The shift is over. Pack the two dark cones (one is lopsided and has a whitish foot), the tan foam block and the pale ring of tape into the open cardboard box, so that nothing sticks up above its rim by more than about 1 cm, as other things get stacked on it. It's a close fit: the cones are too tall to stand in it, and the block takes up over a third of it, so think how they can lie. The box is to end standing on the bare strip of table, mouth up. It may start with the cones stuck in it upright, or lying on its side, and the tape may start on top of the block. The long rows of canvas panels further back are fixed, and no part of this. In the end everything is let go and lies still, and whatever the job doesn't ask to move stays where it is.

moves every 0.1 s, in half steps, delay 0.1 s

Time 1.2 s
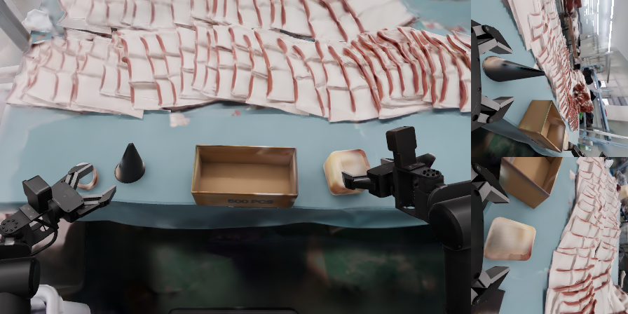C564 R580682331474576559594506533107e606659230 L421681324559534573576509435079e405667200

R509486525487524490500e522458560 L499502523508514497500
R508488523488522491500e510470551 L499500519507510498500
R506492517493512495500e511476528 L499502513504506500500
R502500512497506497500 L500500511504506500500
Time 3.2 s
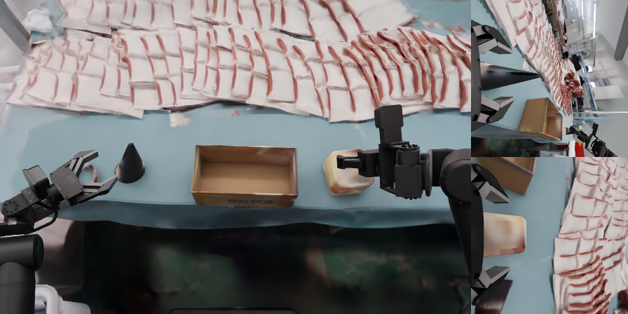C564 R581682338493584554599500513107e614646241 L422682333571525566565514425079e403668213

R496558516e505494498 L541530538
R501554513 L538526534
R499546514 L531522530
R497538514 L525518525
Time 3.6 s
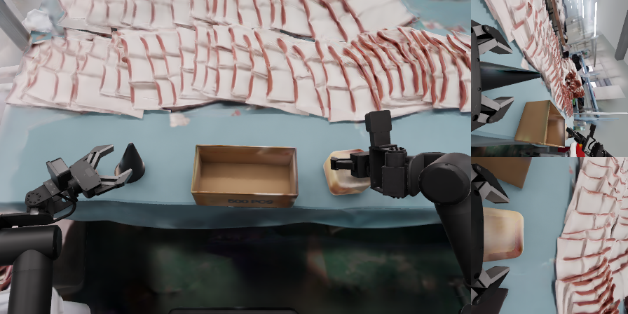C564 R581694342493584554599500513107e613646242 L430688340571525566565514425079e407670219

R496536509 L524516522
R498520506500500500460 L513508511500500500460
R497506501500500500460 L505504504500500500460
R500498500500500500460 L500502500500500500460
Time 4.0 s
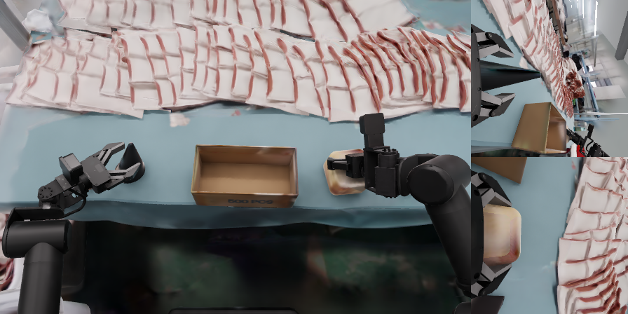C564 R580697344493583555599500513089e612647242 L433690343571525566565514425048e409671222

R501502496498500499460 L500502500500500500460
R501484498498500499460 L500502500500500500460
R501466498498500499460 L500500500500500500460
R485446505501502496490e502486518 L499488502494496493460
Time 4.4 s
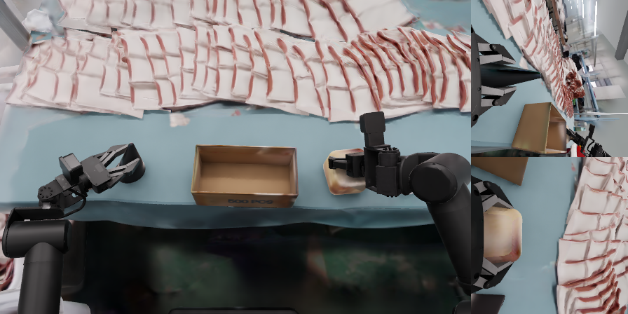C564 R580695343493584553599500513089e612647243 L433690343571525566564514425043e409671222

R470438505502504494490e493490528 L499474504485492488490
R470450505502502494490 L499470504489492489490
R457448507501504492490 L496460505489488485490
R439438506502506490490 L494454504480484479490
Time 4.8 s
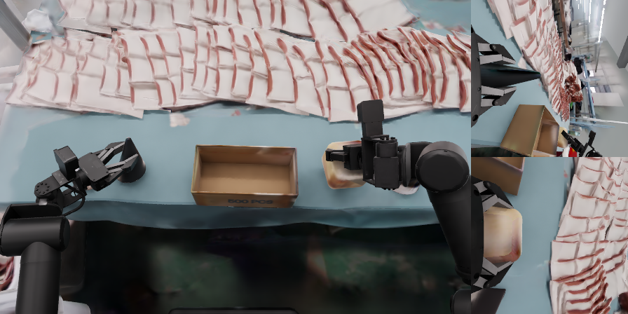C564 R575684344498584554599496510089e611645248 L433686344569525568569502428043e409671222

R434438509504504491490e482480547 L494450504482486480490
R443444508502504490490e491468544 L493452506485488483490
R457456505500504489490 L495460507488490487490
R453454505501504492490 L495454507487488484490
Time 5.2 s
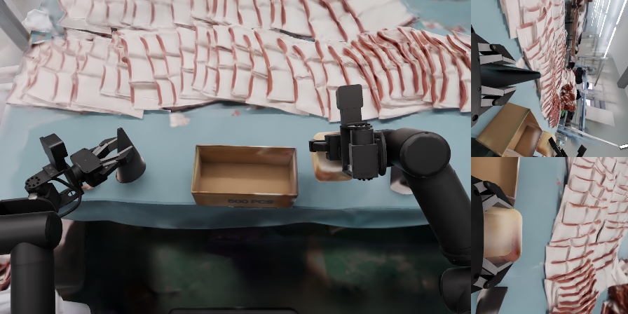C564 R562671345508584554599488505089e607640258 L432677344566526571575481437043e410671223

R445448504501504492490e502438544 L495450507481484477490
R455456506502502494490e516422536 L494442509481484477490
R481468505504502491490 L492442510481484477490
R493488502 L496446509481482477490
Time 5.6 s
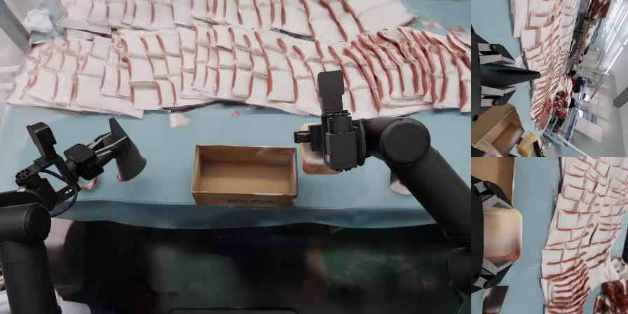C564 R554664345512583554599484502089e607632264 L431670345562528573577461450043e413672228

R497496501 L502450507480482479490
Re514468501 L509458506480484479490
Re517460500 L512462507480486479490e539494560
R508496501 L525474503478486479490e509490536
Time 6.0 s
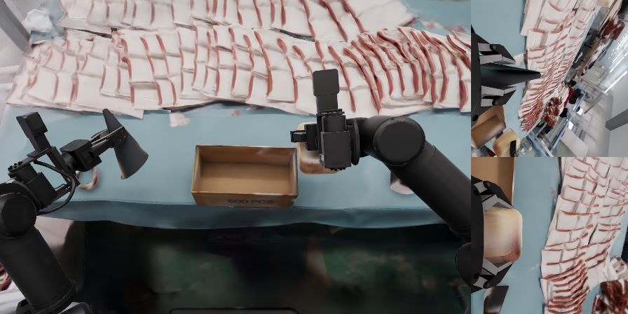C564 R553663345513583554599483502089e608627266 L433664346557533575575442468043e421672239

L528488500476486480490
L538506496469484481490
Re513464501 L548508493465484480490
Re514458501 L558510490461484478490
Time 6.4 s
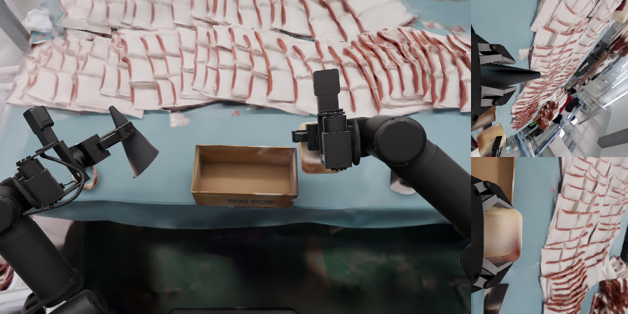C564 R553663345513583554599483502089e609625266 L438662346554539575571431485043e424672244

R506496502 L564512491459482478490
L572518487457484479490e494512467
L573528484457488483490e484510464
Re509468499 L566530481462490492490
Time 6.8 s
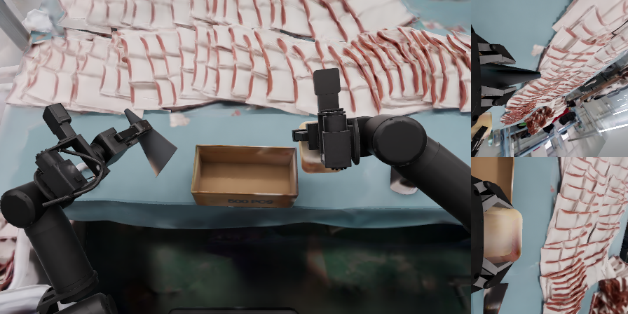C564 R553663345514583555598482502089e610621266 L451665345550553569560422517043e429673243

Re511464500 L562516486469490492490
R504496501 L563512488471490493490e514504497
L560512489471488493490e505502498
L558516484469488496490
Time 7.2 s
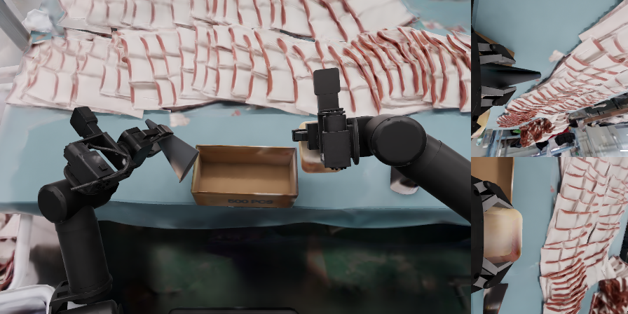C564 R553663345514583555598482502089e611617266 L462669343546566559552426542043e431674242

L560514483469486496490
Re506472500 L561506487471484497490e456486515
Re506470500 L560508485470486501490e411468529
R504496500 L559512482470488505490
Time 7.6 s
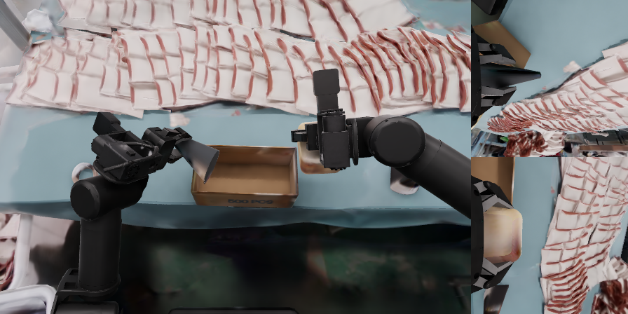C564 R553663345513583554598483502089e611616266 L472671340542576549544436563044e429672244

L560512483472486506490
L559510482473484509490e439422584
L552508484475486509490e459414589
Re504476501 L531500493488492508490
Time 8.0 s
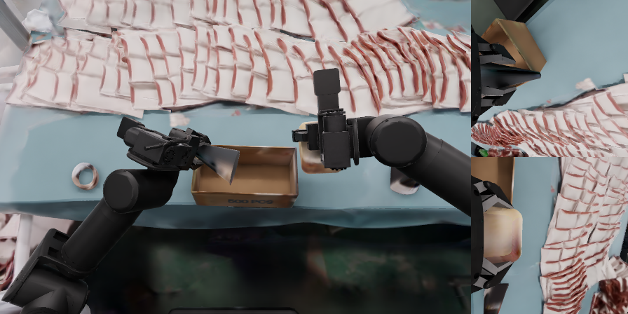C564 R553663345514583555598482502089e612614266 L483675337535587535536454581043e416661257

Re504476501 L524500494491492507490
L527506491485488505490e504448551
L526502493487492506490e505446552
L518498498491492507490
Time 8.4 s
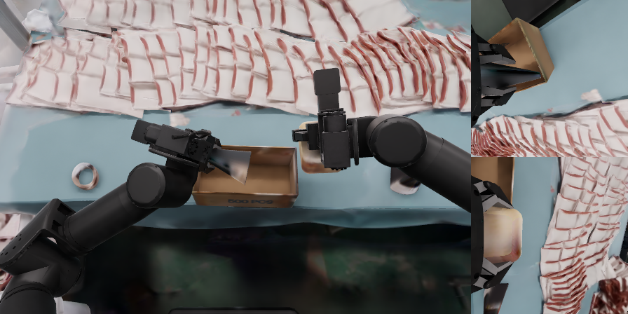C564 R553663345514583555598482502089e612612266 L489676335529592527531464588043e415651268

L511498500496496505490
L512498498497498501490
Re502478501 L510500497495494502490e503472520
Re502478501 L512500498495496502490e503466525
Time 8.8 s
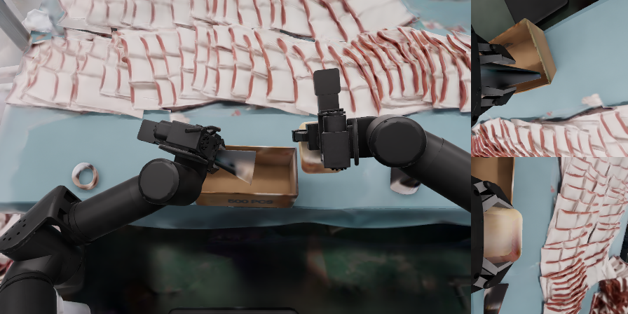C564 R553663345513583554599483502089e612611266 L492676334525594524528469591043e417646273

L510496502497496503490
L509500499497496503490
L512500496495496502490
L507500498e502468518
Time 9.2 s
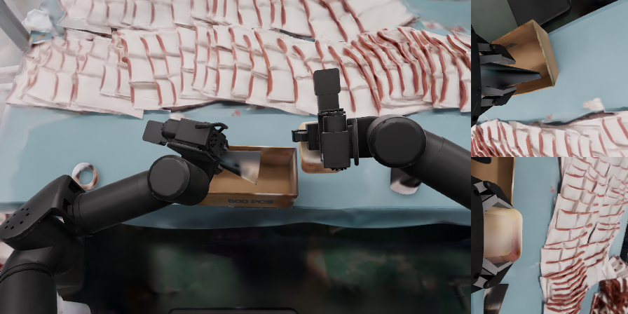C564 R553663345513583555598483502089e612609266 L494677333523595521526473593043e419641276

L504498501e494470515
Re500486500 L496492505
Re500488500
hold
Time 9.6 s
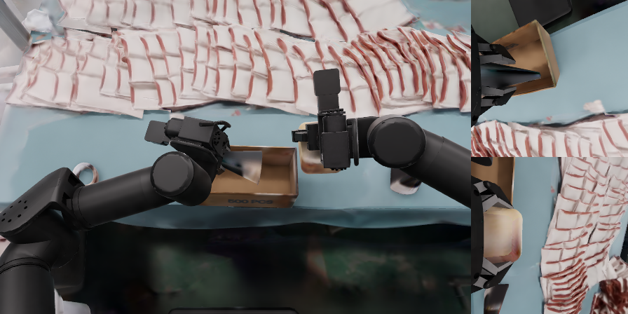C564 R553663345513583554598483502089e612608266 L495677333522595520525474593043e419638278

hold
hold
L500522500500498500490
L500546500498496499490
L500570496
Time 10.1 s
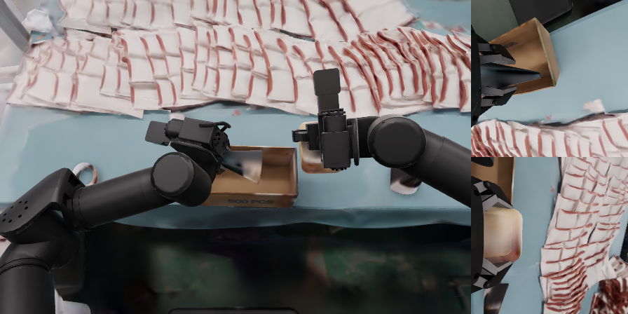C564 R553663345514583555598482502089e613607266 L495679334522595521524474593043e419639278

L500576496e495516490
L500566494e496508494
L496556499
L498554499
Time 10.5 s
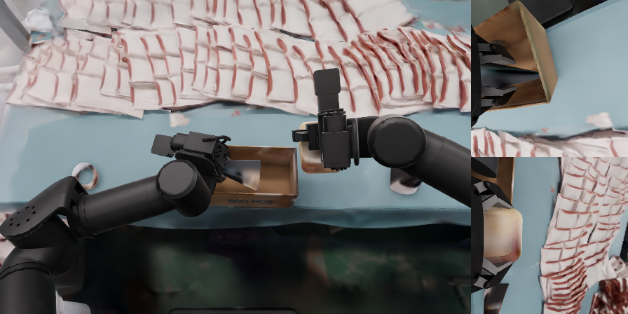C564 R553663345514583555598483502089e613607266 L495692334522595521523474594043e419642276

L500552494
L501536496
L501528496
L501526496
